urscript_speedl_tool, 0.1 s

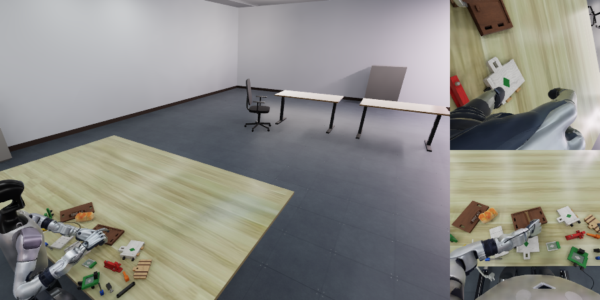R -604 893 936, 16 62 77, 54 -71 46, 46, tips -1 66 137, 1 126 134, -11 81 86, -26 81 86, -39 85 77. L -783 1077 1103, 14 86 49, 96 1 -29, 49, tips -1 67 136, -1 131 135, 12 82 88, 27 82 88, 40 86 79. Camera 1109, 0 41 91, 100 0 0

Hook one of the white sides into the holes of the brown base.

speedl(in_tool([0.000, 0.000, 0.000, 0.00, 0.00, 0.00]), a=5) # right
rq_move(131) # right
set_thumb([0.000, 0.000, 0.000]) # right
set_index([0.000, 0.000, 0.000]) # right
set_middle([0.000, 0.000, 0.000]) # right
set_ring([0.000, 0.000, 0.000]) # right
set_little([0.000, 0.000, 0.000]) # right
speedl(in_tool([-0.059, -0.036, -0.071, -0.03, -0.27, 0.16]), a=5) # left
rq_move(107) # left
set_thumb([0.000, 0.000, 0.000]) # left
set_index([0.000, 0.000, 0.000]) # left
set_middle([0.000, 0.000, 0.000]) # left
set_ring([0.000, 0.000, 0.000]) # left
set_little([0.000, 0.000, 0.000]) # left
